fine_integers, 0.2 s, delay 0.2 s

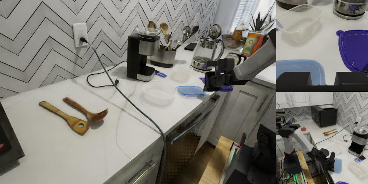R 314 -313 25, 58 -59 -56, -71 -70 1, 8. Camera 146 544 482, 50 -68 -54, -78 -63 7
31373,-31337,2489,22957,-9520,12215,781

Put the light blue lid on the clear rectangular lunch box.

34609,-34504,14762,22671,-7221,14679,200
